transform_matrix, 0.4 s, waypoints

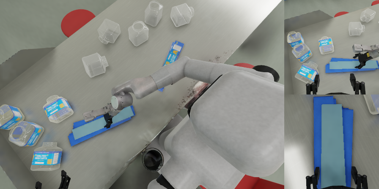R 384 227 53, 21 51 -84, 92 -39 -1, 70. L 263 443 412, 76 -28 -58, -37 -93 -4, 70. Camera 141 168 959, 20 -21 -96, -72 -70 0
right matrix: 0.330 0.920 0.210 0.384 0.769 -0.392 0.506 0.227 0.548 -0.005 -0.837 0.053; gripper: 0.070
left matrix: 0.532 -0.369 0.762 0.263 -0.244 -0.929 -0.279 0.443 0.811 -0.037 -0.584 0.412; gripper: 0.070

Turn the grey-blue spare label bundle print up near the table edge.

right matrix: 0.330 0.920 0.209 0.379 0.771 -0.391 0.503 0.229 0.544 -0.005 -0.839 0.023
